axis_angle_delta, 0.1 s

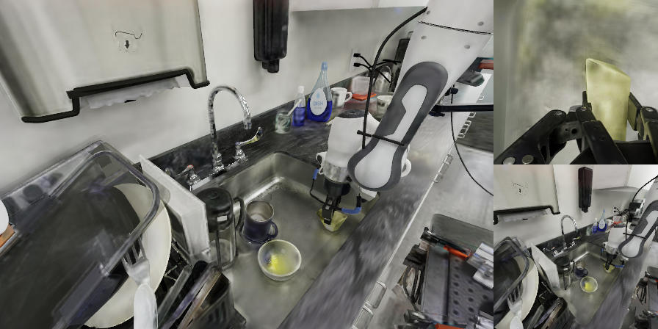R 447 -63 -100, 0 0 -100, -4 100 0, 37. Camera 313 523 453, 52 -67 -53, -80 -60 -4

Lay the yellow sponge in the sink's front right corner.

position: 0.1 0.1 -0.8; rotation: -0.76 -0.64 0.10 0.2; gripper: 0.0
